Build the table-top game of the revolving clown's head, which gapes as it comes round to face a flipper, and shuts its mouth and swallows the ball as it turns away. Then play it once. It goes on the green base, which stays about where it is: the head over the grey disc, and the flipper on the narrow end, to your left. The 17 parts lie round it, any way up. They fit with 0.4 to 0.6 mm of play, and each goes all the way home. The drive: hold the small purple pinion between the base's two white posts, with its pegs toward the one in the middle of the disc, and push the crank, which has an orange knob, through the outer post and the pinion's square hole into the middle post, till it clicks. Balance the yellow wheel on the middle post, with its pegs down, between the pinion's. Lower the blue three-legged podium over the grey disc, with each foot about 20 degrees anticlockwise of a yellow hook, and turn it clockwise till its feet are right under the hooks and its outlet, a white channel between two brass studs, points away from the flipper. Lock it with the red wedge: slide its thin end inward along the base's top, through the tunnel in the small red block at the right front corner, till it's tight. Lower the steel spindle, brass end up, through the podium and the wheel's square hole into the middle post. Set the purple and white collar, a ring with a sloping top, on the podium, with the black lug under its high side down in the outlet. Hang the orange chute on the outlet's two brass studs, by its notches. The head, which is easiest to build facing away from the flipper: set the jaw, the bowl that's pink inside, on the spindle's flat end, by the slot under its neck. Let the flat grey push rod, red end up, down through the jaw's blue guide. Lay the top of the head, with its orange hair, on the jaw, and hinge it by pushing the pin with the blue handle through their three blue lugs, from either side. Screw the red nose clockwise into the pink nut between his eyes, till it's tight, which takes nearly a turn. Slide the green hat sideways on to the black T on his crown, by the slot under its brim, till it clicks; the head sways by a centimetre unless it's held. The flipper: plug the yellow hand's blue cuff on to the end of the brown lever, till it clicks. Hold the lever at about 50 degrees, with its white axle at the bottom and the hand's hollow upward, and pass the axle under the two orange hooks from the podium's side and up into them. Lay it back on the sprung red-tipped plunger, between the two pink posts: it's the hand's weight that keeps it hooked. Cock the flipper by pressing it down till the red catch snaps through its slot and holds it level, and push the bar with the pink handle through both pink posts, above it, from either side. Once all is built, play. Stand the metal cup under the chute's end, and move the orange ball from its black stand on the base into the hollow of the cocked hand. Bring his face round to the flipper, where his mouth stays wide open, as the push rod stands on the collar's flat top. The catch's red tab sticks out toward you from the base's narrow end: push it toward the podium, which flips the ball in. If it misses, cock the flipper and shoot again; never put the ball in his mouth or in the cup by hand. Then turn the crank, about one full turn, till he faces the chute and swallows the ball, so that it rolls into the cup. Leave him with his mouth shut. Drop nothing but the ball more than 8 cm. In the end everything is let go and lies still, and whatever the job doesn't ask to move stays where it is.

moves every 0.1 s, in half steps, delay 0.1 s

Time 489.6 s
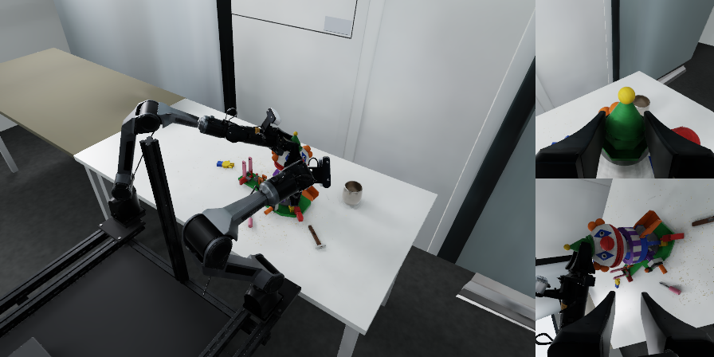C539 R516662456500565576503576435025 L524669510592533519522497402040

L511502505
L509502505
L507502507
L507502507
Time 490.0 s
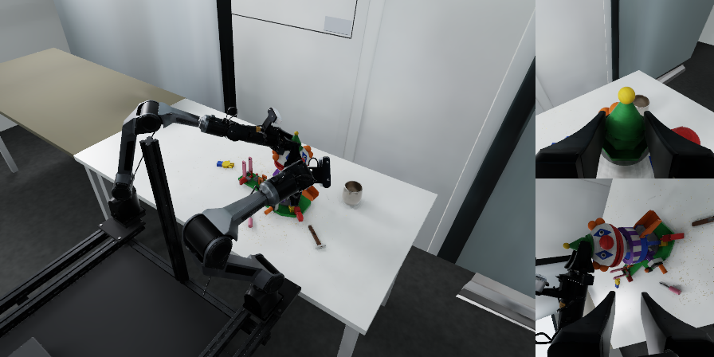C539 R516662456500565576503576435025 L525669510592534519521496402040

L507502507
L507502505
L507502505
L507502505
L507500505
L507502507
L507502507
L507502505
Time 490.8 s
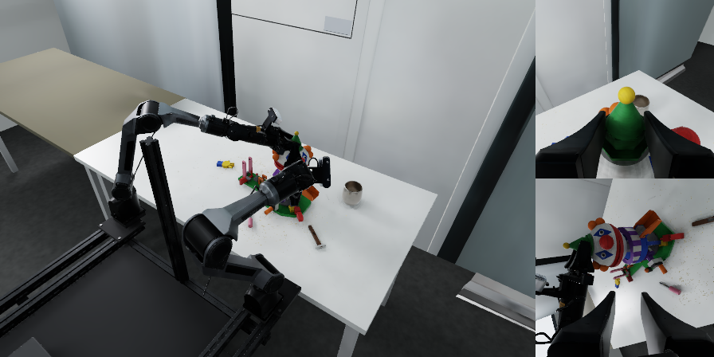C539 R516662456500565576503576435025 L525669510592534519521496402040

L507502505
L505502507
L505502507502498498514
L507502505502498498512
L505502505502498498507
hold
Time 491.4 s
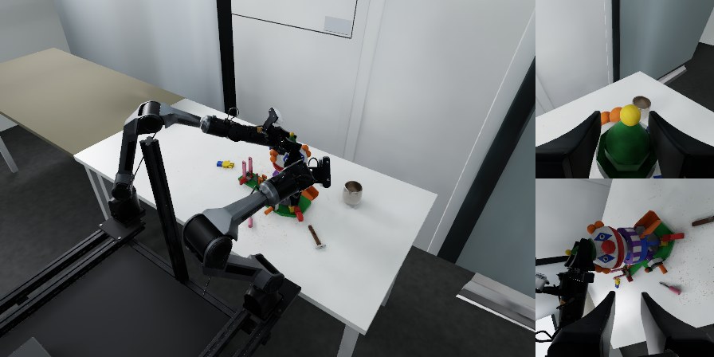C539 R516662456500565576503576435025 L526670511592533520522497403051

hold
hold
L483486492
L467472486
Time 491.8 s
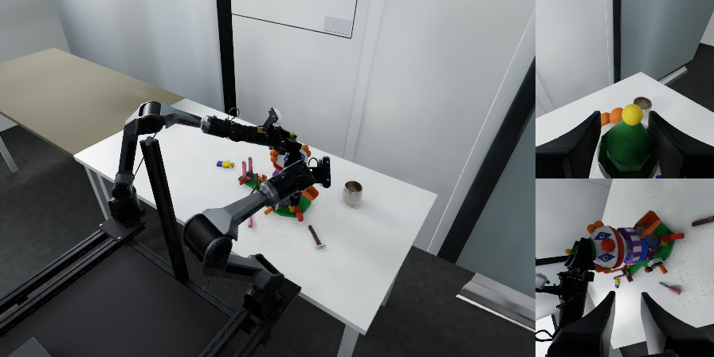C539 R516662456500565576503576435025 L526669511592533521523497403051

L461466485
L466468484
L478486485
L487500486498504504500
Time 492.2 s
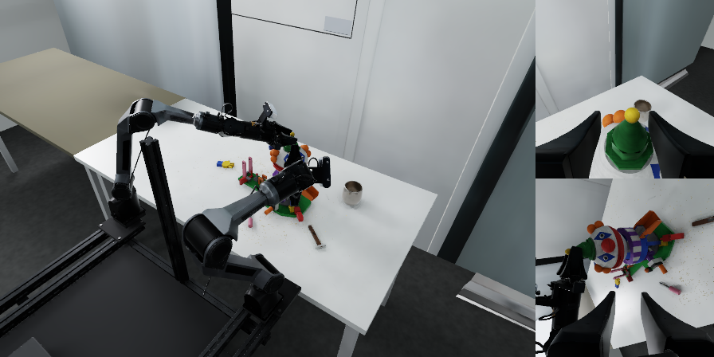C539 R516662456500565576503576435025 L521663511593531522524497403051

L493506487497504506500
L495508487498504504500
L495506489
L495504489
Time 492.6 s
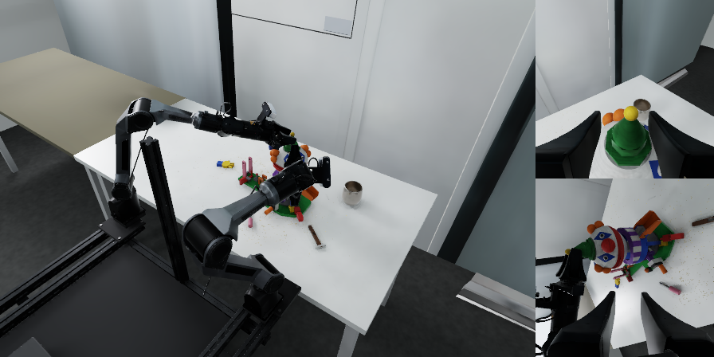C539 R516662456500565576503576435025 L521663510592532521524497403051

L495502489
L497502492
L498502496
hold
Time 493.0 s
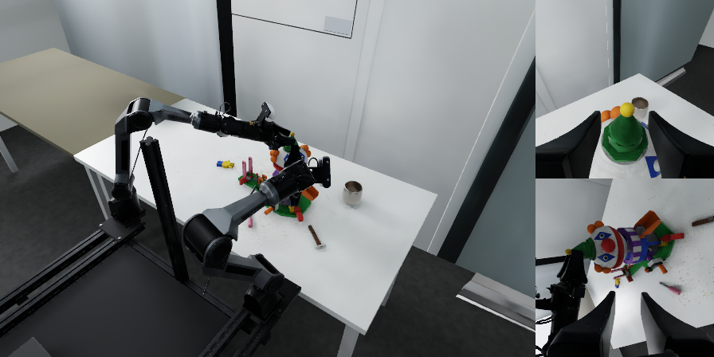C539 R516662456500565576503576435025 L520664509592533520522496403051

hold
hold
hold
L496494500
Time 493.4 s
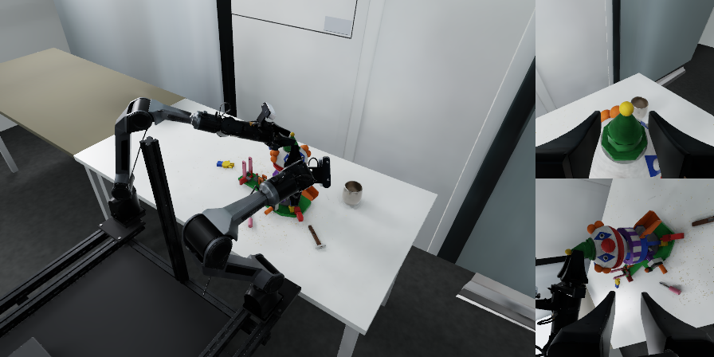C539 R516662456500565576503576435025 L520664509592533520522496403051

L490490501
L483474506492504501500
L481462512480508502500
L477460522469512504500
L478458534463514504500
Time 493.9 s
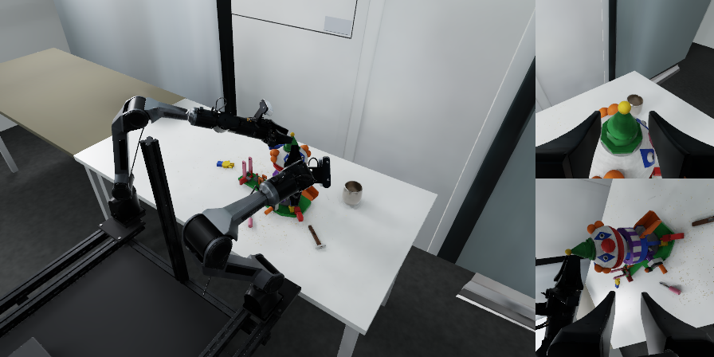C539 R516662456500565576503576435025 L517660509592537513518488402051

L473470541463510510500
L466486546462506518500
L456504553465498526500
L451518557468492531500
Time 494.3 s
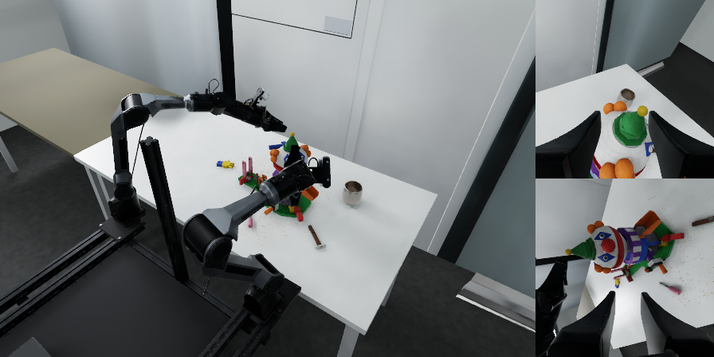C539 R516662456500565576503576435025 L511657517589546501517469406051

L449532560472486533540
L448540562476482533540
L448546564478478534534
L448548564478476534514
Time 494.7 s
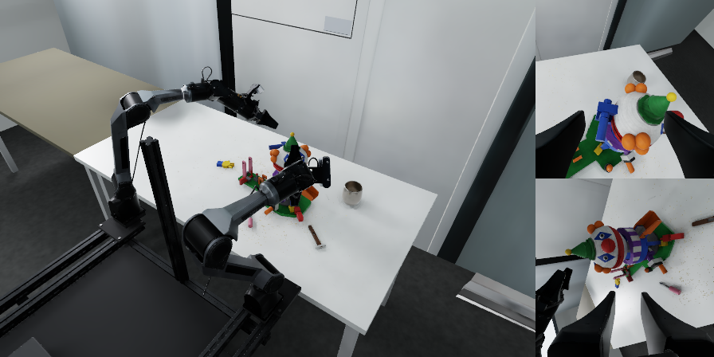C539 R516662456500565576503576435025 L501662526579562501532461414095

L464534546485482522505
L464536546487482523500
L460540554487480523500
L471532543490484519500
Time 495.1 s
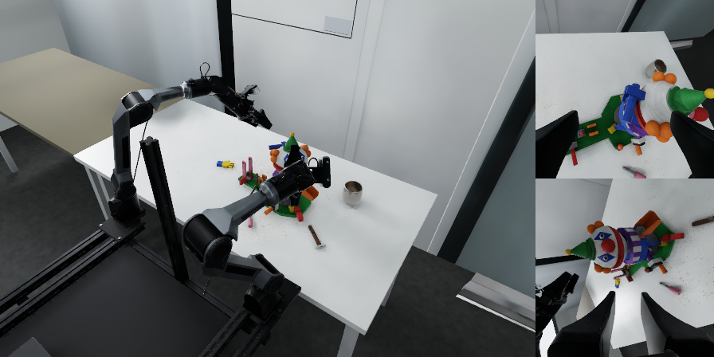C539 R516662456500565576503576435025 L494668533569573503546460421099

L464536546488480521500
L460542552487476523500
L467534540490480517500
L465540542490480519500
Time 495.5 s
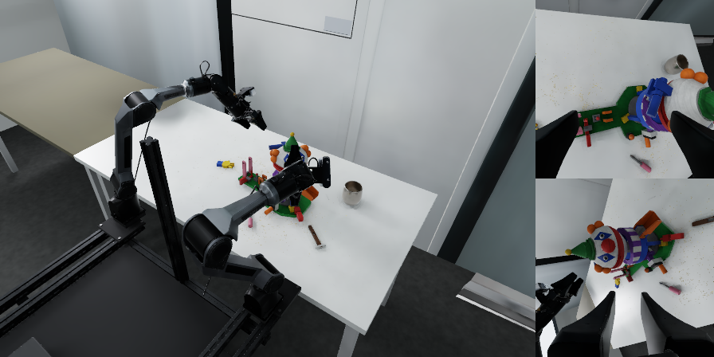C539 R516662456500565576503576435025 L487674540559581506560461430099

L460546548489476523500
L467540540490482519500
L463546542490478521500
L459552544490478521500
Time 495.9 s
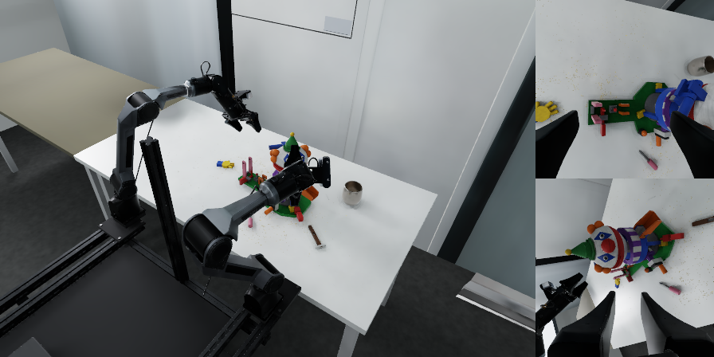C539 R516662456500565576503576435025 L481680545549587507571465439099

L465544538492480517500
L463552538490480519500
L461560540490478521500
L466556534490480521500
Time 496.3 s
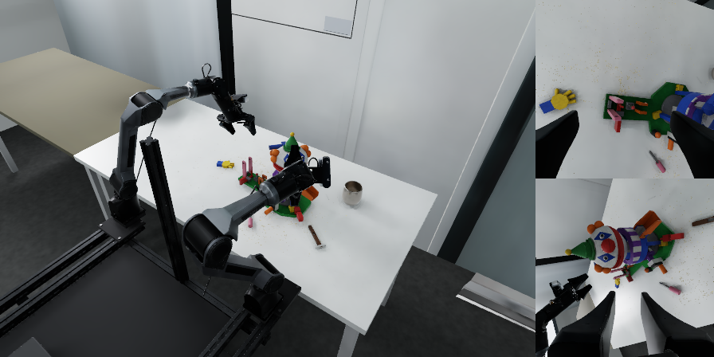C539 R516662456500565576503576435025 L475688550538592507581471449099

L464562536490480521500
L462566534490480521500
L462562532491480521500
L458568531491480521500
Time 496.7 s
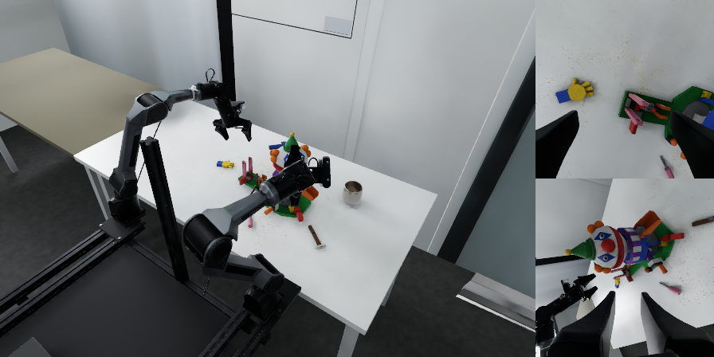C539 R516662456500565576503576435025 L468698555526596505589479460099

L454572531489480523500
L454570529489480523500
L455570523490480521500
L461562520492484519500
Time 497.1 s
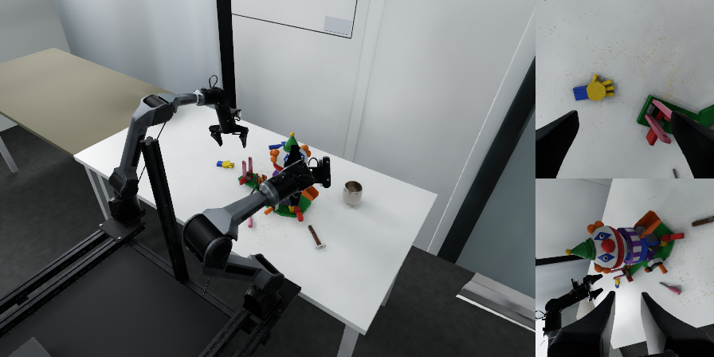C539 R516662456500565576503576435025 L462708559514599503595488471099

L466556516494486515500
L466552512494488515500
L473542511495490511500
L479538508495492509500
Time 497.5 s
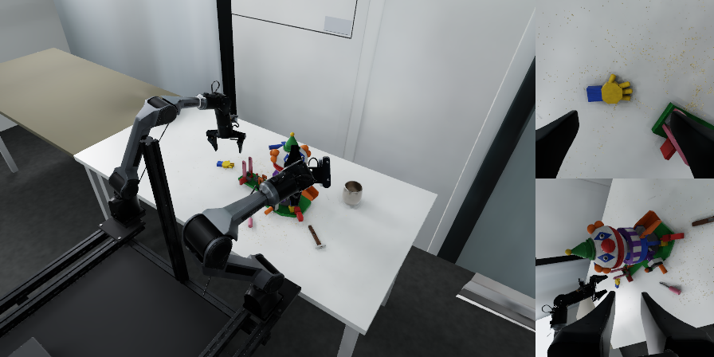C539 R516662456500565576503576435025 L457715561506600502597494477099

L485534506495494505500
L487532505497496506500
L487532505498498504500
L489530505498498504500
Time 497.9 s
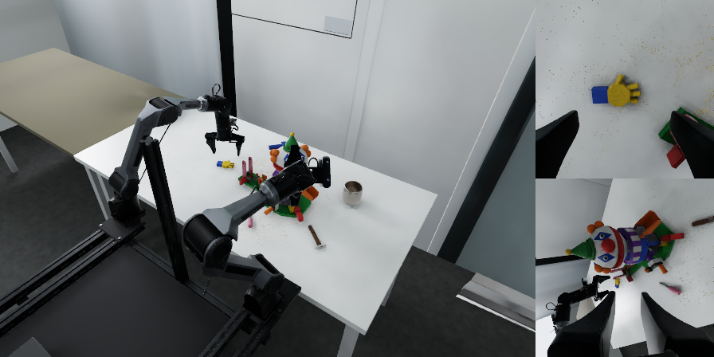C539 R516662456500565576503576435025 L455718561503600500598497479099

L491530507
L493528507
L493522507
L495518505
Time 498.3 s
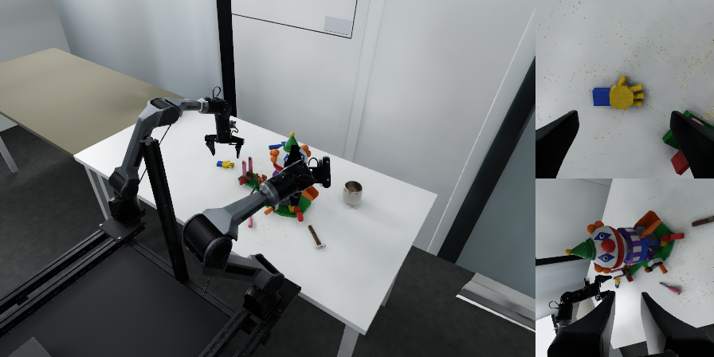C539 R516662456500565576503576435025 L455721561503600499598497480099

L495514505
L495514505
L495514505
L495514505
L496510504
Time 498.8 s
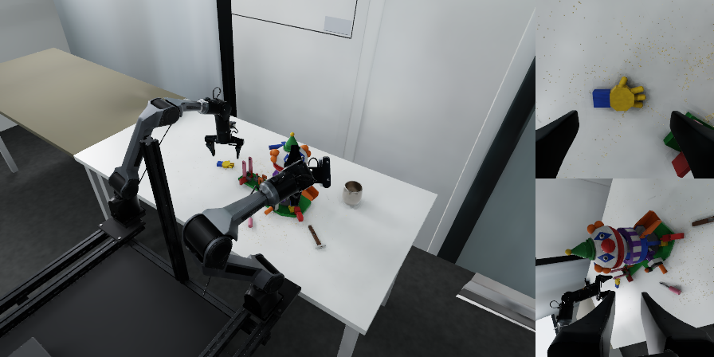C539 R516662456500565576503576435025 L454722561502600499598497480099

L498506502
hold
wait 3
L498518504500498502500
L497532506500496504500
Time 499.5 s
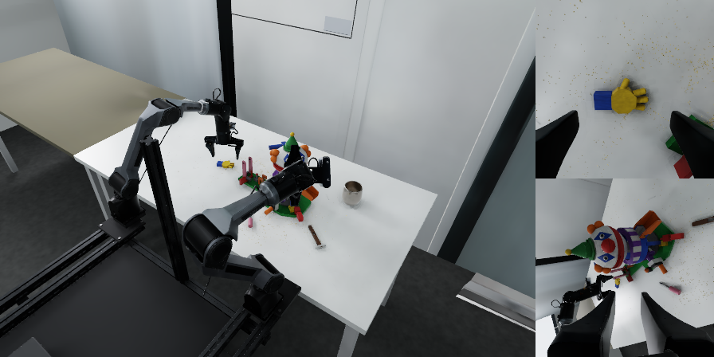C539 R516662456500565576503576435025 L454723562502600499598498480099

L495536505
L498534504
L500528502
L500522502
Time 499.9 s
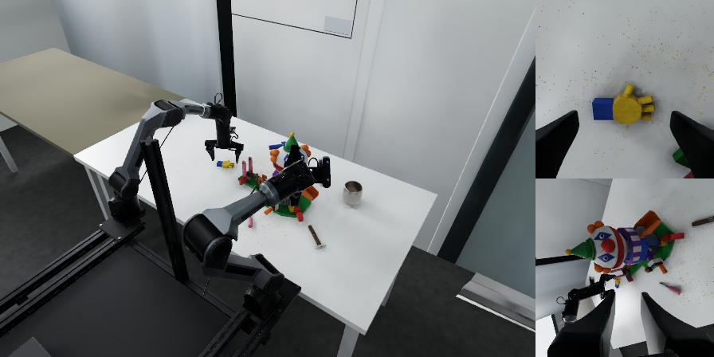C539 R516662456500565576503576435025 L453729562500600499598500481099

L500520500
L500512500
L502512500
L502512498
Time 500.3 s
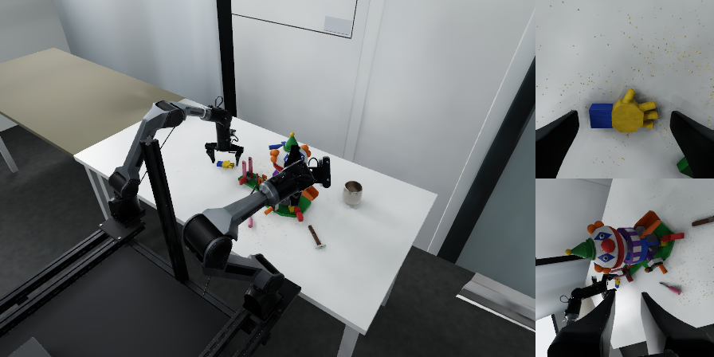C539 R516662456500565576503576435025 L453732562500600499598499481099

L502516498
L502512496
L502508498498500500465
L502502498498500500465
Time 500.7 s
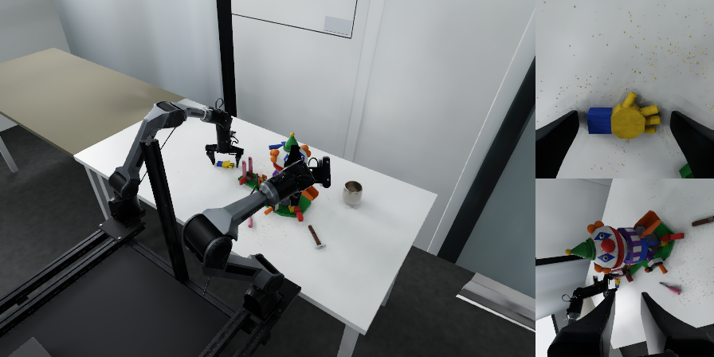C539 R516662456500565576503576435025 L453734562500600499598500481085

L502500498500500500480
L504498498500500500490
L504498498500500500490
L502498498500500500490
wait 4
R495484509500490498500 L504472498500502498490
R490470517503480494500 L507444495502506496490
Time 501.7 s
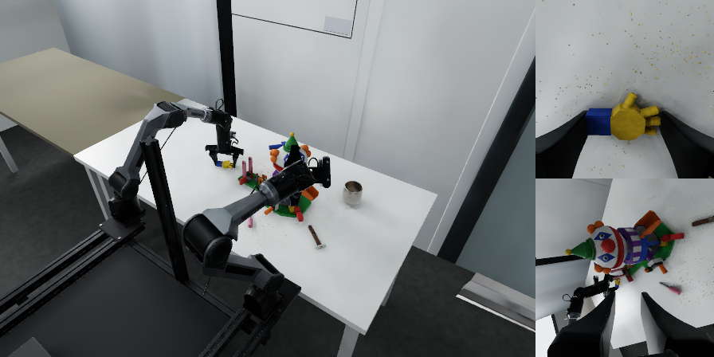C539 R516662456500565576503576435025 L453734562500600499598500481075

R482460532505470489500 L510424479505518493490
R479462544505462489500 L516412466510528487490
R481474538503468490500 L514434465507528489490
R479476542503466488500 L513446455508532487490
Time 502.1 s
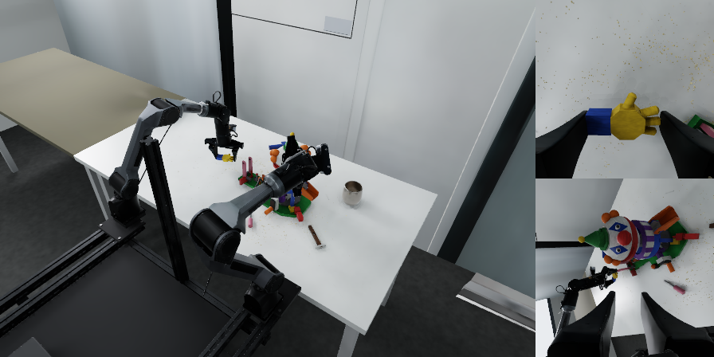C539 R514656462491563577518577439025 L455722560504600503596497471075

R474476549505462489500 L514448449510536485490
R469474559508456487500 L515444441512542481490
R464474564510454485500 L517442438514544480490
R460480566510452485505 L513446437516544480490
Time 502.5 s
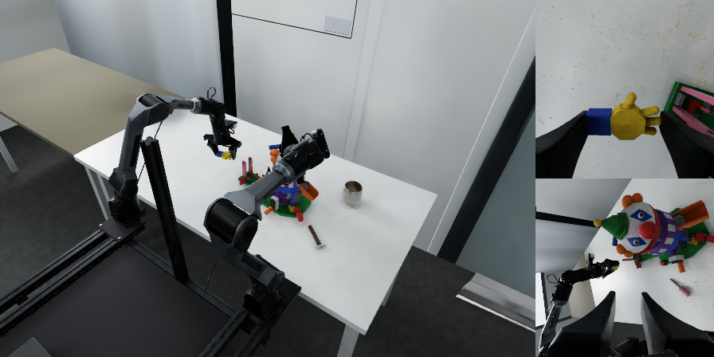C539 R510654471478563575535577446025 L456714551513599507587492452075

R456480565512452485505 L509450437516544480490
R450484567512452485500 L505456438518544482490
R446486566512454485500 L501458438520544482490
R442492566514454487500 L497462437522542482490
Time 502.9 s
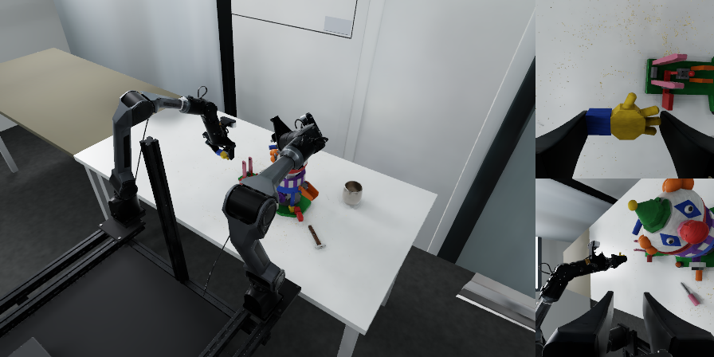C539 R503652483464561571553576462029 L456706542524596511572490431075

R440496565514454487500 L495464437522542480490
R459498544511468493500 L499476458516528486490
R455502541509468493500 L497480459516526486490
R447504544511464493500 L491480455518528486490
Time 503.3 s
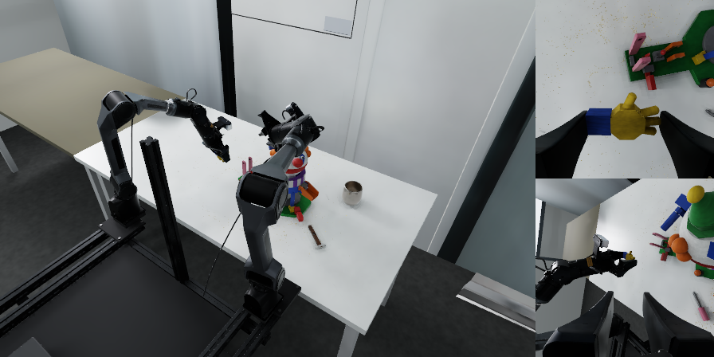C539 R496652492453559566563575478029 L455702534534593515557493418075

R453502539509470493500 L492482461516524488490
R447510538509468495500 L490484461516526488490
R441514541511466495500 L489484458518526488490
R445514538511468495500 L489486460518524488490
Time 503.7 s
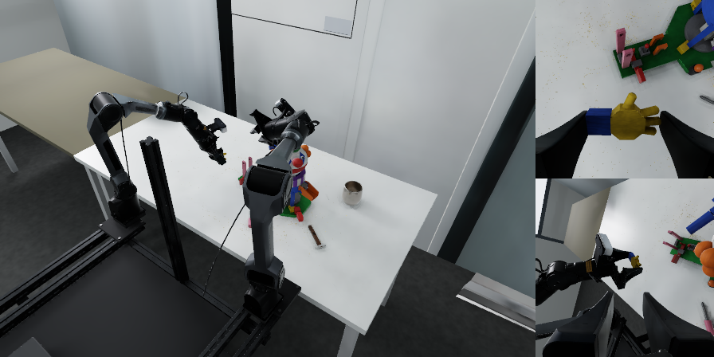C539 R487655500444558560568573493029 L452700527541589518544497410075

R442522535508468497500 L486488462518524488490
R438528535506468497500 L484488464519524488490
R436532535506468497500 L484490462519524488490
R436540533504468498500 L482492464519524488490
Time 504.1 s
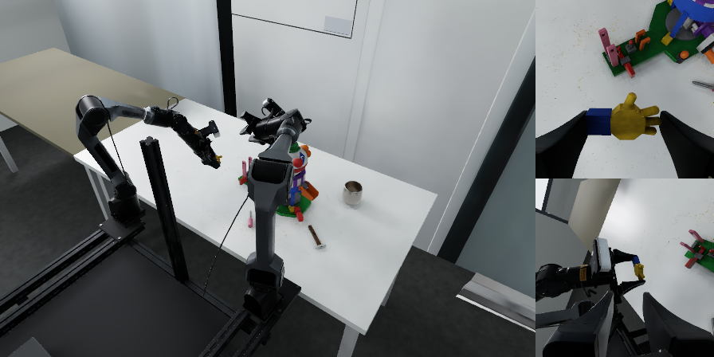C539 R477661507436557552570572506029 L449698522548585521532505405075

R438544529504470500500 L482494466519522488490
R438548527502472500500 L480494465521522488490
R439552521502472502500 L483496472517518490490
R442556517500474502500 L486498478515516492490
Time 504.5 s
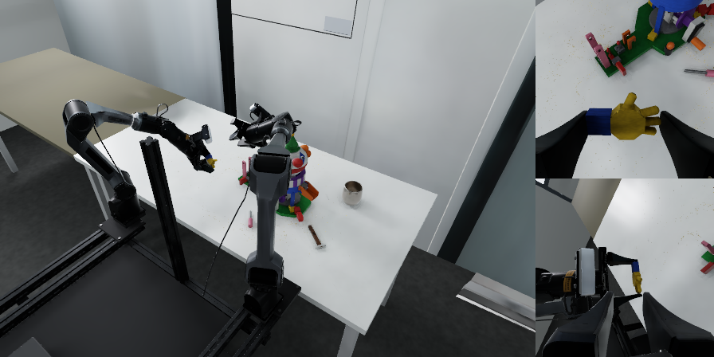C539 R468670512430558542568572516029 L445698516555580523520514403075

R442556515500474502500 L488498481513514491490
R444554514500478502500 L493496487509508493490
R448548510500480502500 L497496492505504495490
R455538507500484502500 L500496496
